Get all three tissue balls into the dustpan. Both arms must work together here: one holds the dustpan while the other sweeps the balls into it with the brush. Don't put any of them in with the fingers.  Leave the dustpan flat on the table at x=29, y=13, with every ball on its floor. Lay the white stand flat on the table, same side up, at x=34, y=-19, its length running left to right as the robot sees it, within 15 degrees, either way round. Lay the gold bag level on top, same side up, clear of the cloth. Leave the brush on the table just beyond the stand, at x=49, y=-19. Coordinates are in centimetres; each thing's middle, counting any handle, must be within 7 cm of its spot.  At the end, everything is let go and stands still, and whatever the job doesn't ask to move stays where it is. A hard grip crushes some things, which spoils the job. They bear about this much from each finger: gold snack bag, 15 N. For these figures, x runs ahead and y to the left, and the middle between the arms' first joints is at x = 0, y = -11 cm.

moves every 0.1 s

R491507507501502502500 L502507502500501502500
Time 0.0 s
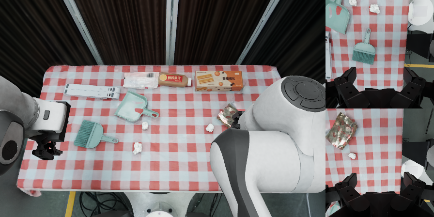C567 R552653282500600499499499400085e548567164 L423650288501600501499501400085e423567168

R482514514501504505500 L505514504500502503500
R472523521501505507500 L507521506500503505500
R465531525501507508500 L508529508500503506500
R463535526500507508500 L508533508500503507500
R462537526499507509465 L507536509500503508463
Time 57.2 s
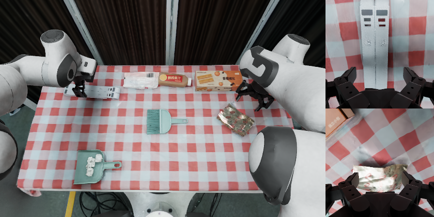C567 R589705337484596477583500444078e561582256 L411709362498600499490499401085e409584262

L503500507
L503500507
L502500506
L501501505
L501501503
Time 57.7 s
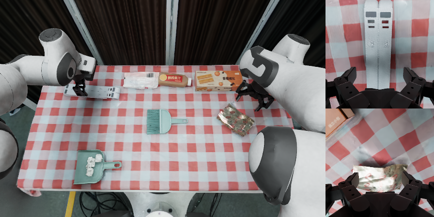C567 R589705337484596477583500444078e561582256 L412709363500600500491500400085e409585262

hold
hold
hold
hold
hold
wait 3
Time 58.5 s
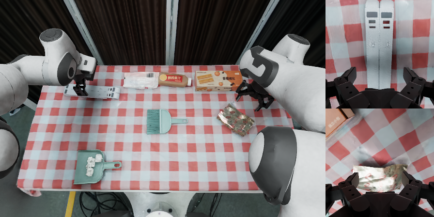C567 R589705337484596477583500444078e561582256 L412710364501600500491500400085e409586263

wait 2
L499499499
L500506500
L500513502
L500521502
L501526502
L501528502
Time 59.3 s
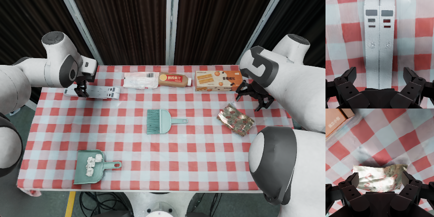C567 R589705337484596477583500444078e561582256 L412713364501600500491500400085e409587264

L500521502
L500517503
L499513503
L499512503
L499512503
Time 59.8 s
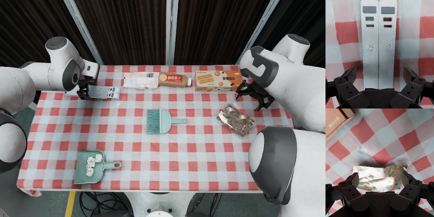C567 R589705337484596477583500444078e561582256 L412719364501600500491500400085e409590266

L499513503
L499514503
L499512503
L499509503
L499506503
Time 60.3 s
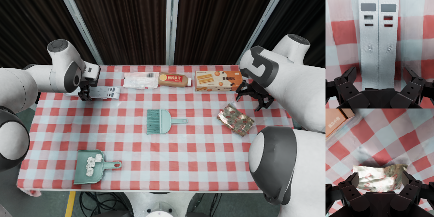C567 R589705337484596477583500444078e561582256 L412722364502600500491500400085e409592268

L499504503
L499503503
L499503502
L498502501
hold
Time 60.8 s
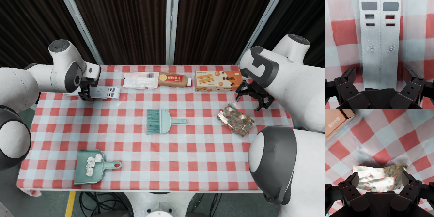C567 R589705337484596477583500444078e561582256 L412723364501600500490500400085e409592268

hold
hold
hold
hold
hold
